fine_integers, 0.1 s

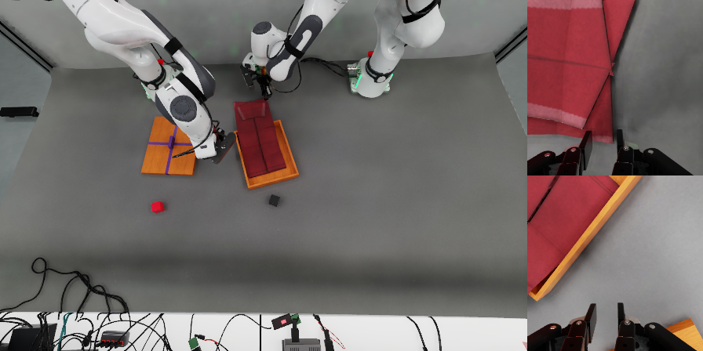R 390 -193 121, -14 1 -99, 83 -55 -12, 26. L 48 4 31, 0 0 -100, -94 -34 0, 30. Camera 800 30 941, -34 -4 -94, 0 100 -4
38968,-19253,12086,-26948,-14501,1882,2620,4827,450,3054,-25715,18004,-24,3047

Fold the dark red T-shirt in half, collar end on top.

37047,-24948,13169,-28738,-10968,1967,2645,4948,-356,2106,-25607,18107,-30,3008
